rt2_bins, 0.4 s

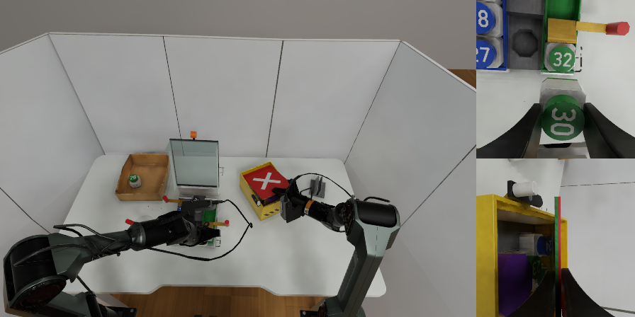R 415 -195 137, 64 70 -32, 30 16 94, 4. L 229 70 154, 31 -13 -94, 1 -99 14, 33. Camera -103 -45 923, 65 -1 -76, 1 -100 2

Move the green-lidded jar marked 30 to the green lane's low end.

0 129 127 124 132 122 127 255 121 127 105 120 128 127 255
